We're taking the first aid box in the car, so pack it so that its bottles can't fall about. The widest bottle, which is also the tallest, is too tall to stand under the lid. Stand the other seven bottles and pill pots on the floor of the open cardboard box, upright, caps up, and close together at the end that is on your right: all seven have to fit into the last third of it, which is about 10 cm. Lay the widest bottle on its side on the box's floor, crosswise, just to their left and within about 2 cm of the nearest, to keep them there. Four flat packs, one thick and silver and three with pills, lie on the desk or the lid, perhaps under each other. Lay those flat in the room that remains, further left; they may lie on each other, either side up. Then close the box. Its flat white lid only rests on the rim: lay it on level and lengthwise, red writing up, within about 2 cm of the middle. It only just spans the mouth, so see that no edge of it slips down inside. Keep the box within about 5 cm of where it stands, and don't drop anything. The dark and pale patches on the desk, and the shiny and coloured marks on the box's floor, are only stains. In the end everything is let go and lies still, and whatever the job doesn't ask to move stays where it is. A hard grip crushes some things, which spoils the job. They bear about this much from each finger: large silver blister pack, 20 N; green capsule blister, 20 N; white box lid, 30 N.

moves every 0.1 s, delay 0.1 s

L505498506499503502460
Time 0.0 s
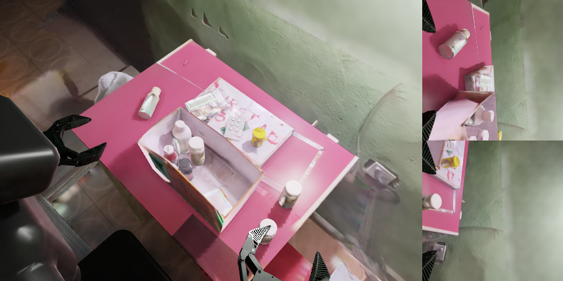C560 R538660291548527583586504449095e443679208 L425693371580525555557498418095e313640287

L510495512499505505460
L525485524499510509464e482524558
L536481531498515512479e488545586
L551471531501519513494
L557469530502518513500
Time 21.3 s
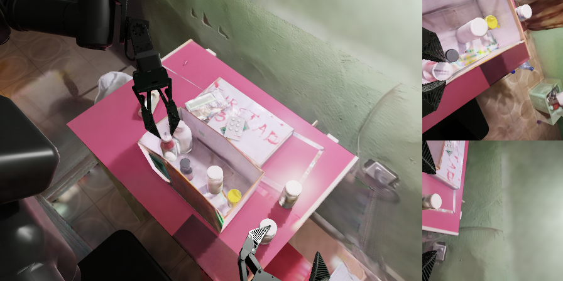C560 R538660291548527583586504449095e443679208 L470671353521576439406498466025e374620399

L532445491501477499490e520487501
L535447485501475499490
L538448486502473498490
L539451486501473498490
L539456486500473498490
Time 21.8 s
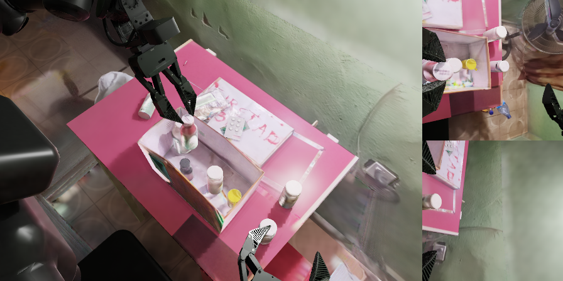C560 R538660291548527583586504449095e443679208 L488646347547577458433500425025e387612398

L541478484500472498490
L545497483500467500490e530472488
L551518482500461501490e528477488
L556537486501455502490e535491485
L553552490500454504490e542508481
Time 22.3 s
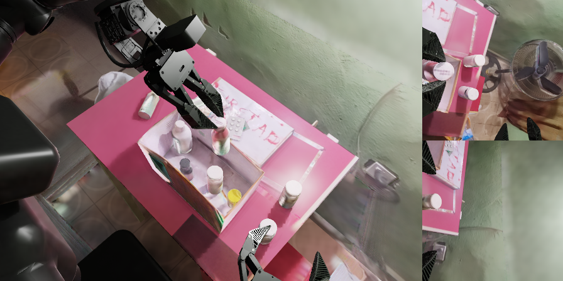C560 R538660291548527583586504449095e443679208 L506643338565573477465501406025e404610393

L547561491500456506490e548521476
L530552491500469506490e539522478
L514535487499486504490
L508511498500494501490
L502504499
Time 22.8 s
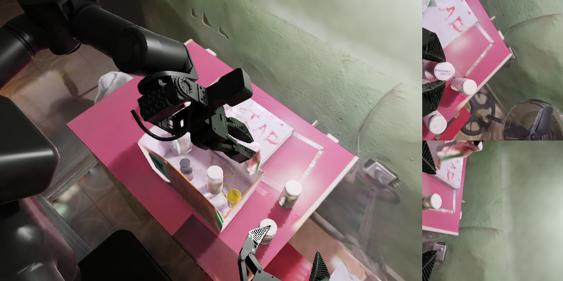C560 R538660291548527583586504449095e443679208 L521661335564576506509500400025e418615385

hold
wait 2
L500504501
L499508501
L498521501
L498531501
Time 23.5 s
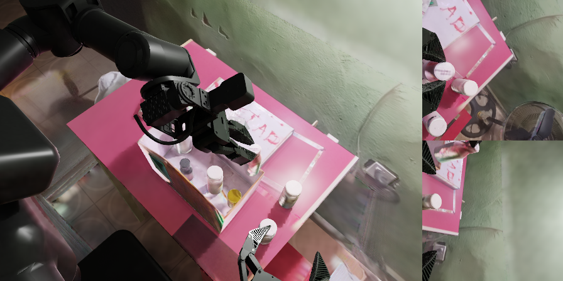C560 R538660291548527583586504449095e443679208 L521664335565576507510501400025e418618385

L497539500
L496545499
L491558498499501504490
L497545500
L498537500
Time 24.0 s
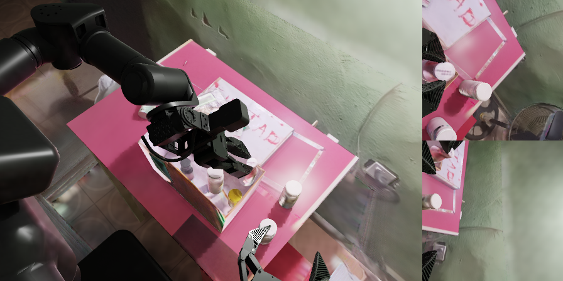C560 R538660291548527583586504449095e443679208 L521683335565576507510501400025e416628385

L497534499
L499524500
L499517501e497514497
L500510501e498511498
L499507499
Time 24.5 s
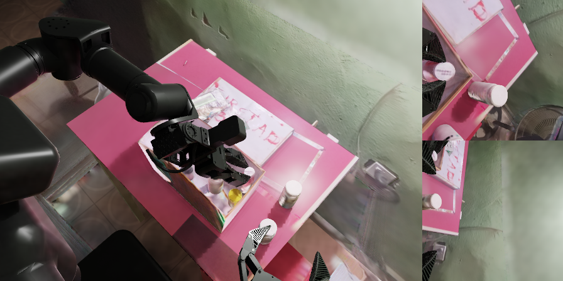C560 R538660291548527583586504449095e443679208 L520693335565576507510501400025e415634384

L500503500
hold
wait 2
L500500500500500500514
L500500500500500500507
L500500500500500500505
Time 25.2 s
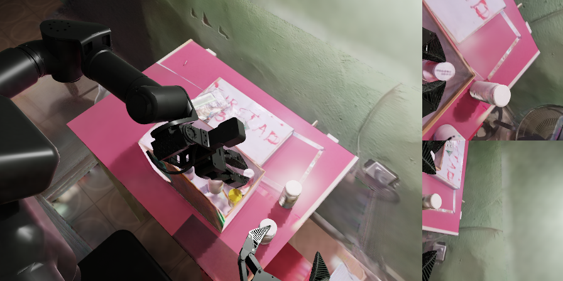C560 R538660291548527583586504449095e443679208 L520695335564576506510500400031e415635384

hold
hold
hold
L497494500500501500500
L493489499500503500500
L490478499501510501500
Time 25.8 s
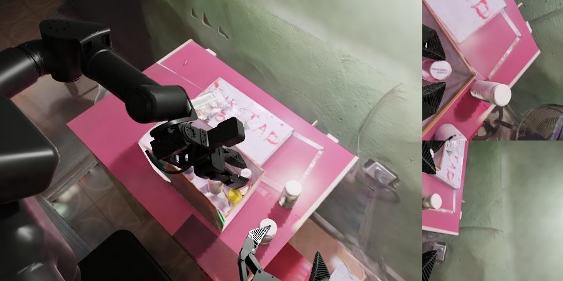C560 R538660291548527583586504449095e443679208 L519693335564576505508500400031e414633385

L490471499502516502500
L491472505503522501500
L490479508503527501500
L484490515504528502500
L479496516505528502500
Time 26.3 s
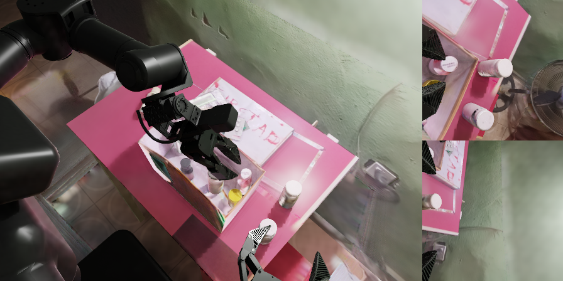C560 R538660291548527583586504449095e443679208 L512684335558579480464502407031e409622390

L474501516504528503500e481490510
L472503514504529503500e480491509
L472504513503529503500
L472505513504528503500
L472506514504528504500
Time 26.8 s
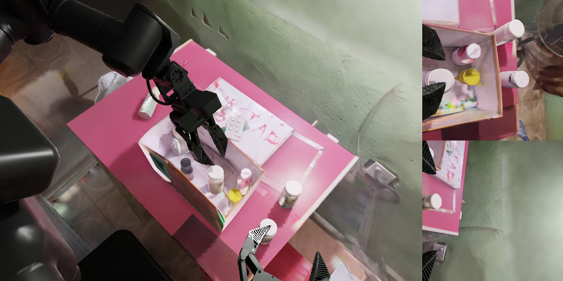C560 R538660291548527583586504449095e443679208 L498686341537583458421505439031e400615395

L472505514504529504500
L474506516504528503500
L474506516503527503500e496504501
L475505515503526503500e500508500
L477505513502525503500
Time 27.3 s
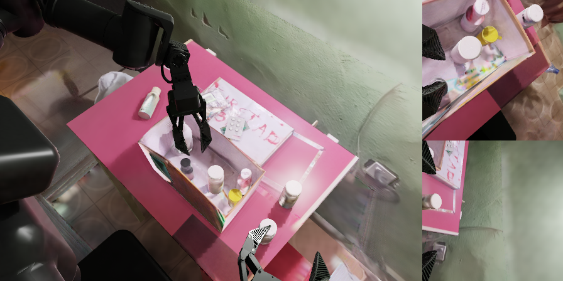C560 R538660291548527583586504449095e443679208 L484688348507587452401502489031e397613396

L485504509502517502500
L491504505501510501500
L495502501500506501500
L499502501
hold
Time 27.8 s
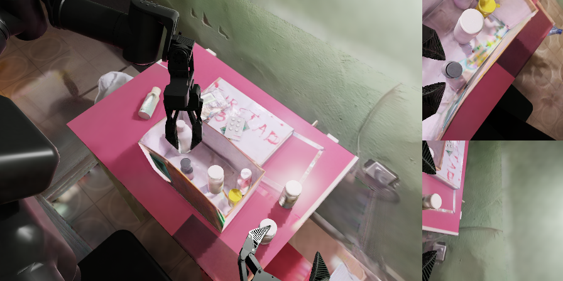C560 R538660291548527583586504449095e443679208 L479689351496588453400500508031e398614395

hold
hold
hold
L500506496500500500514
L501512493500500500514
L500519489500500500511
